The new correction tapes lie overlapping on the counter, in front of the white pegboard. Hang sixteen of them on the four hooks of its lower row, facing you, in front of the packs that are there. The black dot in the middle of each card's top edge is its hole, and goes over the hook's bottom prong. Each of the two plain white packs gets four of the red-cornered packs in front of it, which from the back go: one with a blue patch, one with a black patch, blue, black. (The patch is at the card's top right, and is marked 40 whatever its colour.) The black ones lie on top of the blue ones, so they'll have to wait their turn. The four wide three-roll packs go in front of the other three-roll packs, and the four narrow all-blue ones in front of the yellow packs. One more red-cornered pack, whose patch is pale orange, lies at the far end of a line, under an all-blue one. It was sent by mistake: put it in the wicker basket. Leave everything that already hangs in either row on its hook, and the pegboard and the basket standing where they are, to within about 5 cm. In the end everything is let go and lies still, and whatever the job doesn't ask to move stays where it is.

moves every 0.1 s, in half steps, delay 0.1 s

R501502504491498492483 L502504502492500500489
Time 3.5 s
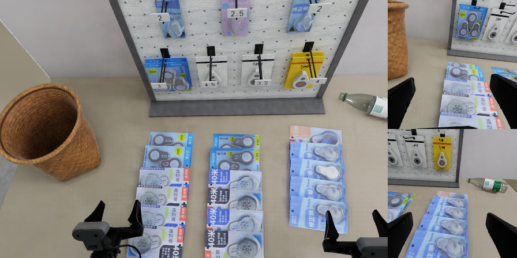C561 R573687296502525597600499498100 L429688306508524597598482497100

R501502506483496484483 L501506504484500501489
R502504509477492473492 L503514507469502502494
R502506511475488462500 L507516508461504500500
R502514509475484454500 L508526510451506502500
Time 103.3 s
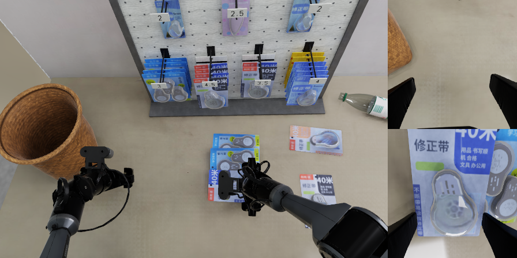C561 R517727326499596529508471595088 L418700331504584555600500493099

R509512498
R509512498
R509512498
R507510497
R505506497
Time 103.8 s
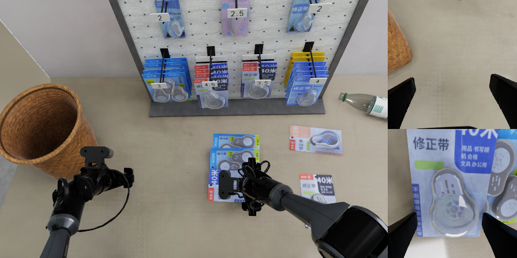C561 R517727326499596529508471596088 L418700331504584555600500493099

R502504498
hold
hold
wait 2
R500500500500500500460
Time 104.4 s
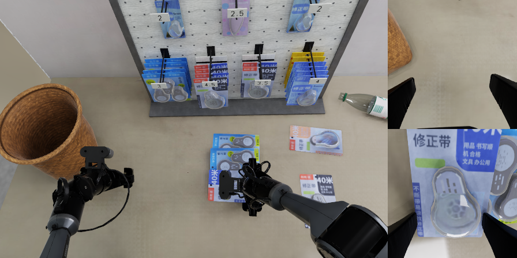C561 R518728326500596528508472596088 L418700331504584555600500493099

R500502500500500500460
R500502500500500500460
R500502500500500500460
R500492500502500502460
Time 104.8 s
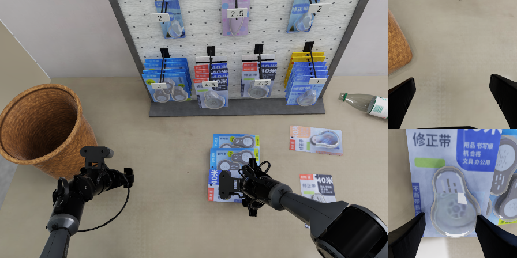C561 R518728326500596528508472596066 L418700331504584555600500493099

R500484500503500503460
R500466500507500506490
R500448500512500509490
R501440506513514523490
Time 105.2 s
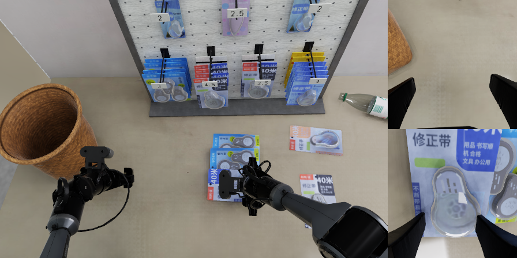C561 R518726326498596529508471595066 L418700331504584555600500493099

R501442513513526535490
R500446527513542552490
R495450534513552562490
R497454544519556565490
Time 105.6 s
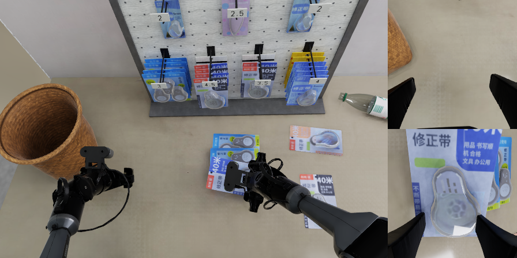C561 R518718328486592536528469591066 L418700331504584555600500493099

R497456553523556566490
R503460562530554562490
R508462569534552559490
R512466576542552554490
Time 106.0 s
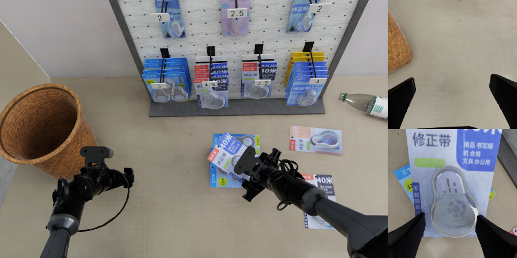C561 R518713336471580552563475574066 L418700331504584555600500493099

R516472579544552550490
R524480581546554545490
R528480580547554541490
R529476574548554533490
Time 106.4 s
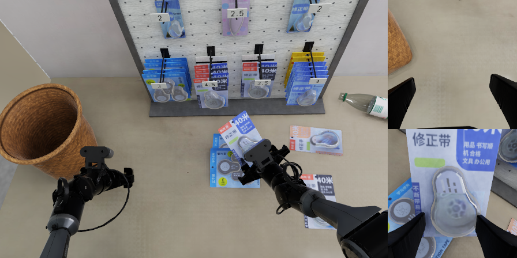C561 R521711349472558577587481546066 L418700331504584555600500493100

R528472567549554529490
R527462563548548523490
R526452561549544521490
R516440548539528519490
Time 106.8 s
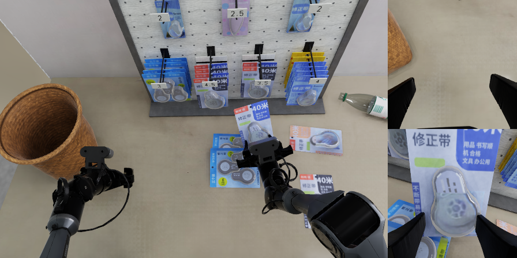C561 R526709361490535593598487515066 L418700331504584555600500493100

R510432537532518515490
R505438524522508511490
R504446517517506508490
R506458511513504507490
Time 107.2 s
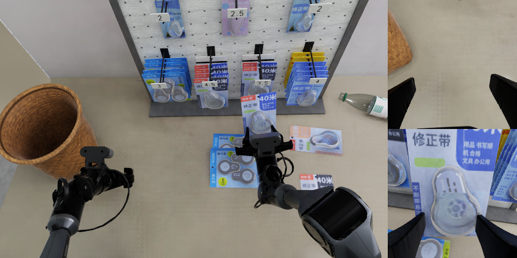C561 R528703366498522597600492504066 L418700331504584555600500493100

R505464507511502504490
R501468504509500504490
R501468504509500504490
R499470504509500504490
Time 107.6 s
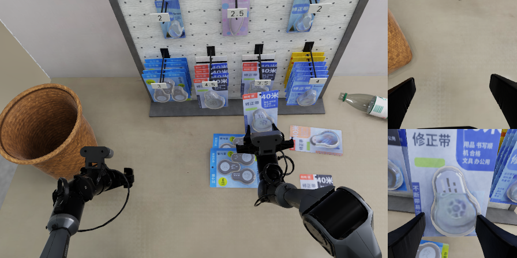C561 R529702367499521598600493503066 L418700331504584555600500493100

R498470502509500504490
R498476502508500502490
R498482502
R496492501
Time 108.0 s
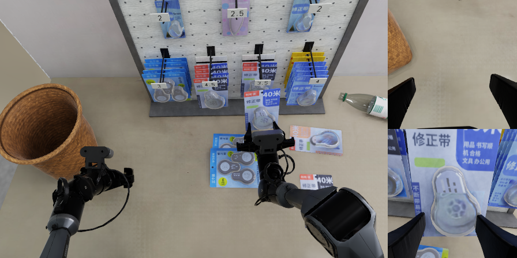C561 R529699368499518598600495502066 L418700331504584555600500493100

R496496499
hold
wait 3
R496506507
R496510518502500500490
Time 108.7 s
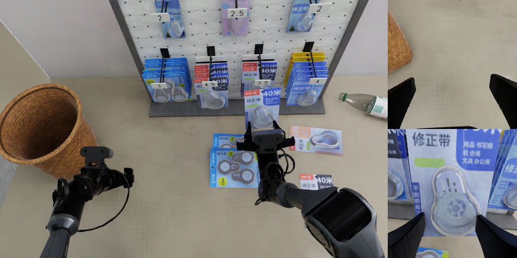C561 R529698368499517598600495502066 L418700331504584555600500493100

R495510523502502502490
R500516527
R505520526500504500490
R509524526
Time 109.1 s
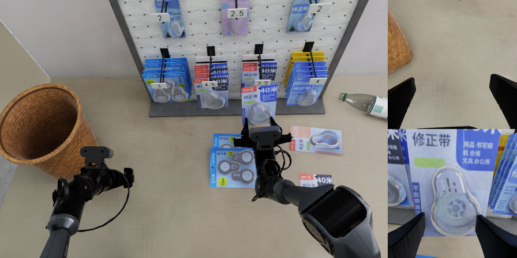C561 R527697371499514599600496502066 L418700331504584555600500493100

R509526524498506500490
R509526524
R509524524
R511526525498506502490
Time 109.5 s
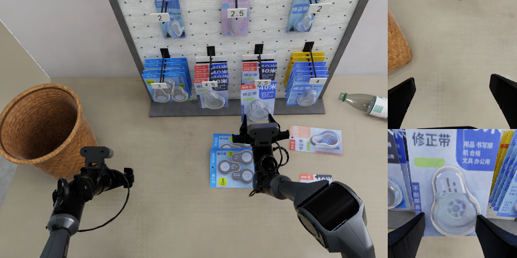C561 R526699375500513599600497501066 L418700331504584555600500493100

R509526533500506502490
R508524541501506504490
R510522549501506504490
R511522555502508502490
